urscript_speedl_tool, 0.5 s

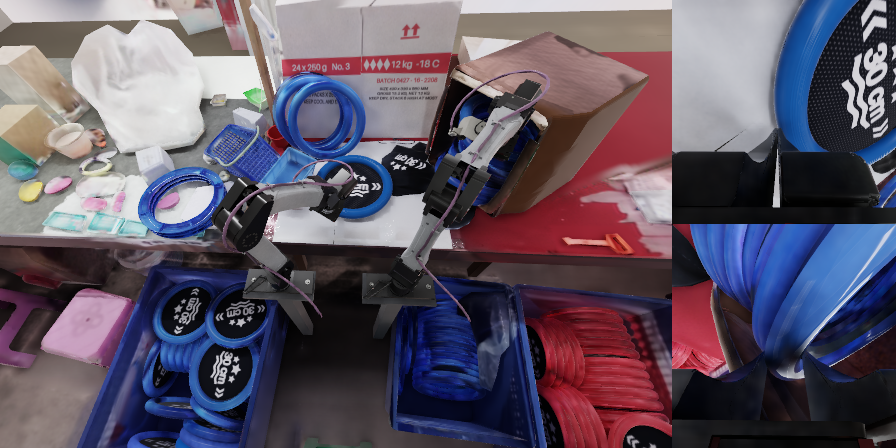R 475 628 623, 25 87 42, 40 -49 78, 37. L -38 820 545, -12 87 48, 51 -36 78, 0. Camera 866, -3 85 52, 100 4 0

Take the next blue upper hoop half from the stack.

speedl(in_tool([0.000, 0.003, -0.008, 0.01, -0.02, -0.01]), a=5) # right
rq_move(255) # right
speedl(in_tool([0.011, -0.004, -0.024, 0.02, 0.00, 0.01]), a=5) # left
rq_move(255) # left
